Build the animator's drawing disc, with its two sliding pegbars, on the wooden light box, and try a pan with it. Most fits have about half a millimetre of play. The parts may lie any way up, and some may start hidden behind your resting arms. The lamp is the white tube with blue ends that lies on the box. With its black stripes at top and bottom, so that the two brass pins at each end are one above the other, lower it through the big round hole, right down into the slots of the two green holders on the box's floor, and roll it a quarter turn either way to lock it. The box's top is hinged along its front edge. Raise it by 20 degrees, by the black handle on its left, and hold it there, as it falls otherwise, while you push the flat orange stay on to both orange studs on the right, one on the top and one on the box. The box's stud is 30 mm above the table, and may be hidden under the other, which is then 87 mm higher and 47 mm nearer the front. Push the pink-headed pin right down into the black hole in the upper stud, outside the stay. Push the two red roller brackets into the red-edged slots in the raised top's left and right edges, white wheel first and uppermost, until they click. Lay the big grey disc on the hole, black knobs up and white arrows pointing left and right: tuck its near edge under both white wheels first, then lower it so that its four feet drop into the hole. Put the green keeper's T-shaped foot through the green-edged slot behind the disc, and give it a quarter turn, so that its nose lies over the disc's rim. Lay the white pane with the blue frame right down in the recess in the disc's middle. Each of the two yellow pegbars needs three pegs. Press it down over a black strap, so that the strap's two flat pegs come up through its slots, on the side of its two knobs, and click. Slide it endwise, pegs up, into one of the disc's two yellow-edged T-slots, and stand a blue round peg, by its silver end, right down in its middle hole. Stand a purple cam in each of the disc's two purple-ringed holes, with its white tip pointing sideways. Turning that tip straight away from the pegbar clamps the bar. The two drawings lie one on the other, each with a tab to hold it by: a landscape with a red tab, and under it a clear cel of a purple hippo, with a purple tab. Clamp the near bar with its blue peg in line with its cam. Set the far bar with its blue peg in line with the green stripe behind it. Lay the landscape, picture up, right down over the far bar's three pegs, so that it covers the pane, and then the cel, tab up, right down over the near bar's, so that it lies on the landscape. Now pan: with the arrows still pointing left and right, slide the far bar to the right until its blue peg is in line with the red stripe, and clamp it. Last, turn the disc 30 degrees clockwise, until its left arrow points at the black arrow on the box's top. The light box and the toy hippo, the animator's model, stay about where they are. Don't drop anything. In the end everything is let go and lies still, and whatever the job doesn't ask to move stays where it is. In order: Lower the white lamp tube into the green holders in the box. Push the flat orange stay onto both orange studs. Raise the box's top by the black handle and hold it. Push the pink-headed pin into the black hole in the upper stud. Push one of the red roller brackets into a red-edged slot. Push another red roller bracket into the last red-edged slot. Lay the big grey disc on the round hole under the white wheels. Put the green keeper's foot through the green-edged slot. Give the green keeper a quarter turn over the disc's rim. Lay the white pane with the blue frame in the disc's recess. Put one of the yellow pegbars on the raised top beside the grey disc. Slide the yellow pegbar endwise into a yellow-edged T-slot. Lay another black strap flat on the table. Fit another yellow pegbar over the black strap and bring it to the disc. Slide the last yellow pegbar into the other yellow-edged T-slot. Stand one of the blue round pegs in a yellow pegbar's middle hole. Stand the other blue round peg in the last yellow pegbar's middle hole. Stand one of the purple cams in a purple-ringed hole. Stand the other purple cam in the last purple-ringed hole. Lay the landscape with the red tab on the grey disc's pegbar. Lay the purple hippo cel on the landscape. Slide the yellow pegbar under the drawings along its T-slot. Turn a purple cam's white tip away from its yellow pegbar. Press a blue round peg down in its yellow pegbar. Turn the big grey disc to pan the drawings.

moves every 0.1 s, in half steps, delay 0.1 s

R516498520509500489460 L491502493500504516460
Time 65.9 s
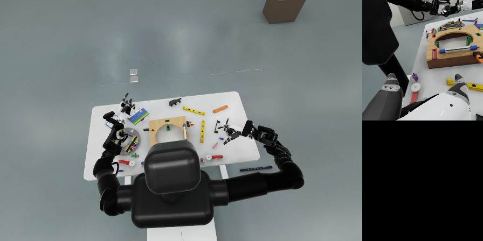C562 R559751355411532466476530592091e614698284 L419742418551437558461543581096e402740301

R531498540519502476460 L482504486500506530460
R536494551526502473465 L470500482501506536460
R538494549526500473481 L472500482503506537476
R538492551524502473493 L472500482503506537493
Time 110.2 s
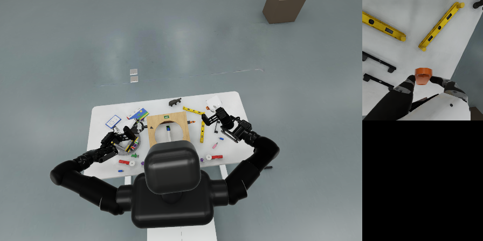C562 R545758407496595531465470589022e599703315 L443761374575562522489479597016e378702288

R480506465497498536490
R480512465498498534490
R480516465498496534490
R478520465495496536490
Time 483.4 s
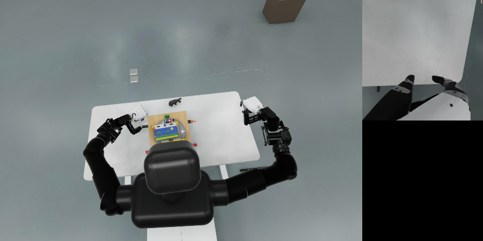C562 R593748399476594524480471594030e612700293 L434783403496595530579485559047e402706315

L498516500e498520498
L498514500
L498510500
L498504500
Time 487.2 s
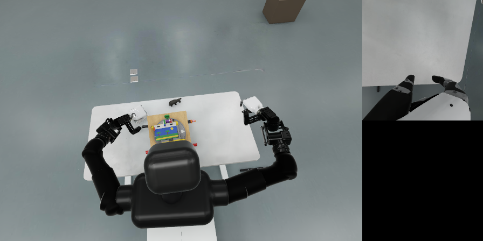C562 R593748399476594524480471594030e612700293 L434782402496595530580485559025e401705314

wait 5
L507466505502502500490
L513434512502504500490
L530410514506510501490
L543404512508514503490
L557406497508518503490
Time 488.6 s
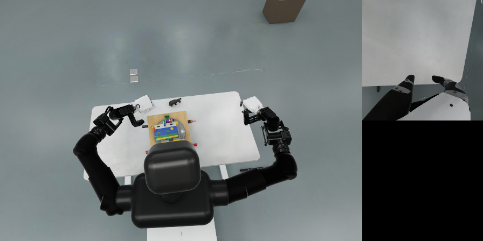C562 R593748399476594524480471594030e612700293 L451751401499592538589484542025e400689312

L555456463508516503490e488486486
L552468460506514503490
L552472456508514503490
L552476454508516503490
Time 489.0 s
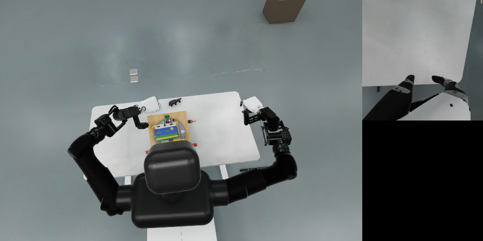C562 R593748399476594524480471594030e612700293 L462743393501590543594484531025e399685309

L549480452506516503490
L547486448506514503490
L548490444506514503490
L548494442506516503490
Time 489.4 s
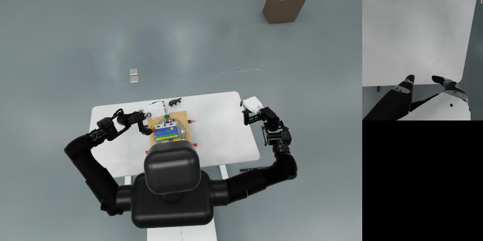C562 R593748399476594524480471594030e612700293 L473739382504588546597485520025e398681307

L542498441508514503490e491502493
L538506438506514503490e489506494
L538510436504514502490
L533516436506512503490
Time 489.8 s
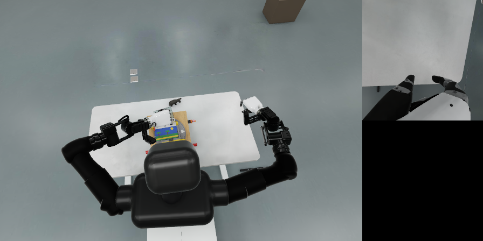C562 R593748399476594524480471594030e612700293 L481739370507586550599486510025e396681305

L529520433506512503490
L527524433504512502490
L520530436504512502490
L512536439502510502490
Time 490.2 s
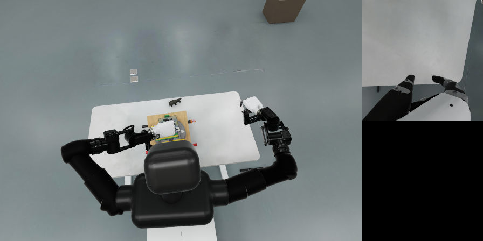C562 R593748399476594524480471594030e612700293 L487743357510584553599487501025e396681305

L507534446500508502490
L505528462502506502490
L501526476
L501528478502500502490
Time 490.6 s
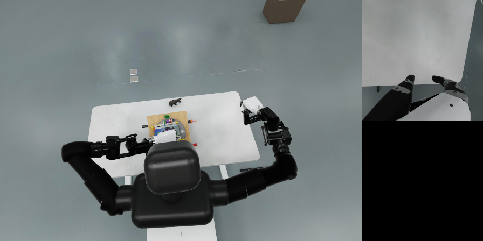C562 R593748399476594524480471594030e612700293 L488748348512583554599488496025e395683305

L503526478
L502518482
L501516494502500500490
L500518500504498501490
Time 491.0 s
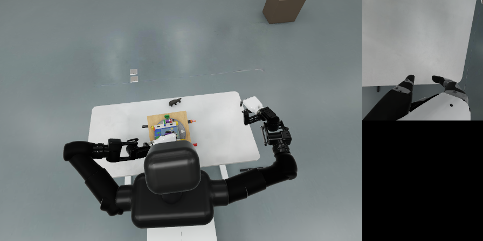C562 R593748399476594524480471594030e612700293 L488752346511582556599489497025e396685306

L502520498502498500490
L502518498502498500490e519492512
L500516498504498501490e521488513
L502514498
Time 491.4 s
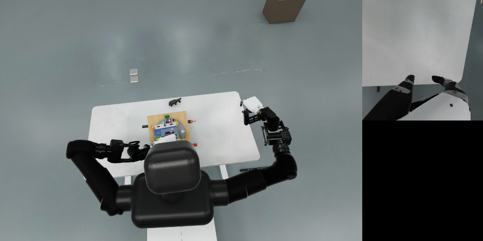C562 R593748399476594524480471594030e612700293 L488755347509581558599489499025e397685308

L504510499
L502506498
hold
hold
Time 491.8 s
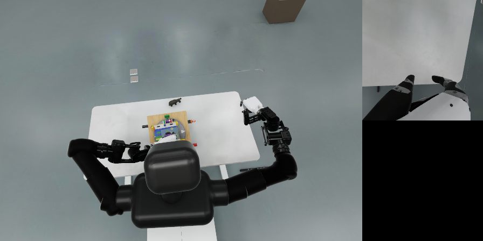C562 R593748399476594524480471594030e612700293 L488757347509580559599489499025e399685309

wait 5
L500500502
L497500506496500498490
L497506508
L495510509e511492506
L497514508e515490508
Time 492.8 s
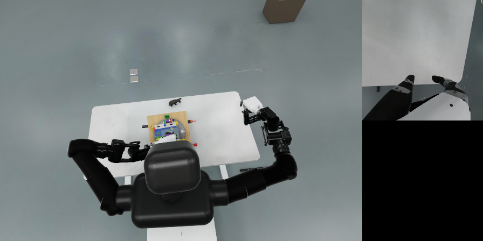C562 R593748399476594524480471594030e612700293 L488758347510581557599488499025e399685309

L499512508
L499512508
L499512506
L499514506
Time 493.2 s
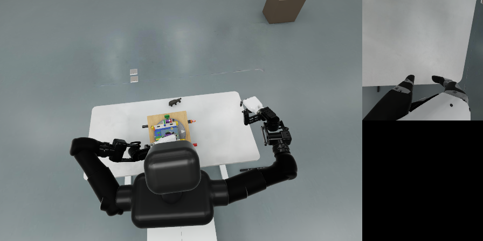C562 R593748399476594524480471594030e612700293 L488760348510581558599488499025e401685311

L499514506e513496508
L499514506e515494508
L499512508
L499506506
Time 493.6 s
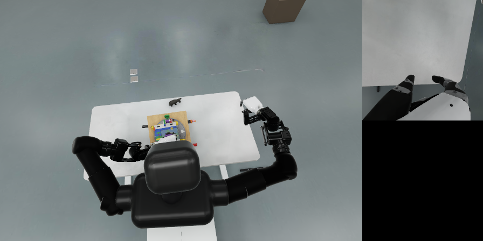C562 R593748399476594524480471594030e612700293 L488763349510581557599488499025e403685312

hold
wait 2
L498500502500500500524
L498500502500500502524
L498500502500500502516
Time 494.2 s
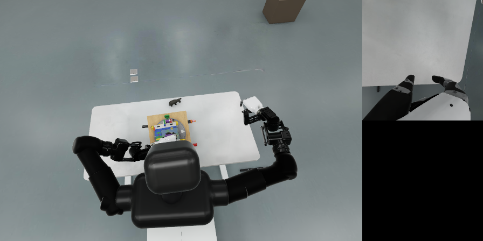C562 R593748399476594524480471594030e612700293 L488763350510581557599488499031e403685312

L500498502500500500505
hold
hold
L501482492e503478494
L500464486e498466486
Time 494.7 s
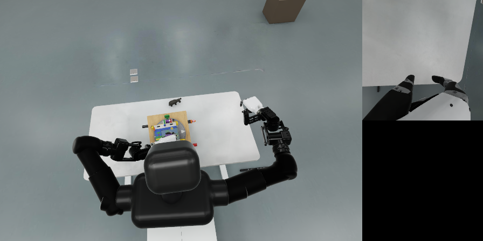C562 R593748399476594524480471594030e612700293 L487763350510581557599489499039e403685312

L486456498493496495480
L468460512485492492480
L451468534481488488491
L442476545476486485500
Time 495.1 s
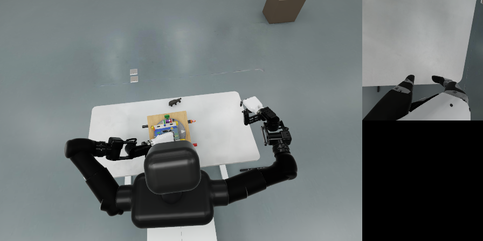C562 R593748399476594524480471594030e612700293 L484756349512586550599485503023e399679306

L455486537483488490500
L457488535485488490500
L449490536475488487500
L455490535483488492500
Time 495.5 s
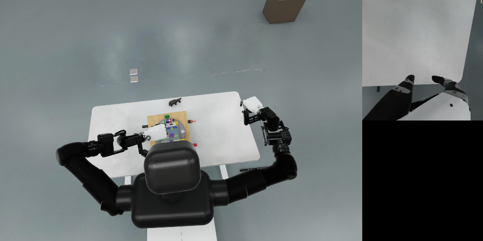C562 R593748399476594524480471594030e612700293 L475753356516592537596477514023e393679301

L466492526489492494500
L471494520487494492500
L466492526487490492500
L467494524485492492500
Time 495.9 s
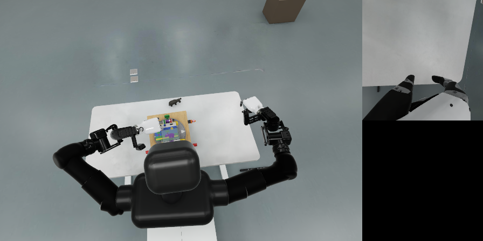C562 R593748399476594524480471594030e612700293 L467751362519594527594474523023e391680299

L471496522487494492500
L473500523491492495500
L477502519491494495500
L478502517491496495500e496516503
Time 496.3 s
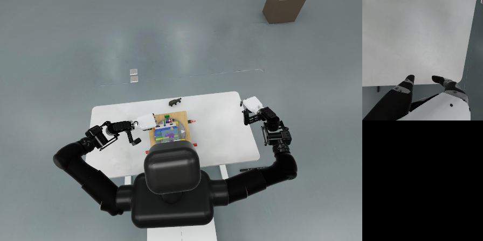C562 R593748399476594524480471594030e612700293 L462750366523595520591472530023e390681299

L486502512494496497500e496514501
L493508507
L499514504
L499516506
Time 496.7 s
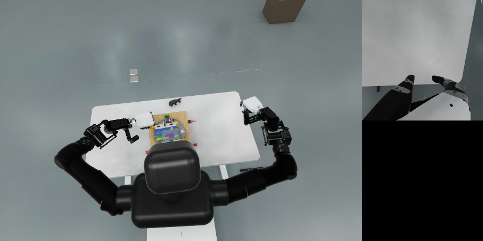C562 R593748399476594524480471594030e612700293 L459751368524596517590471533023e390683300

L499516504
L499516504
L499516504
L500510502
